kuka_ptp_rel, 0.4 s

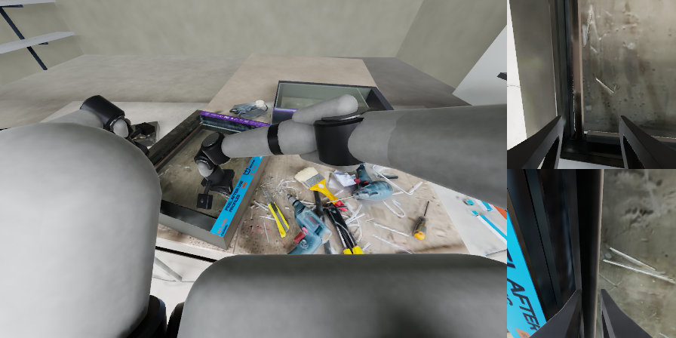R joints -66 -19 -89 -55 -25 2 -85, 449 144 80, 6 -35 -94, 34 89 -31, 15. L joints -34 68 -26 -96 32 66 -28, 519 458 155, 28 11 -95, -35 -91 -21, 44. Torso joints 678. Base. Camera 63 61 588, 70 -1 -71, -1 -100 0

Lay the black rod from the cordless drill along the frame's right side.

R: PTP_REL {A1 -0.77, A2 -0.83, A3 0.77, A4 7.80, A5 0.41, A6 -5.57, A7 6.13}
R: GRIP(0.0)
L: GRIP(45.1)
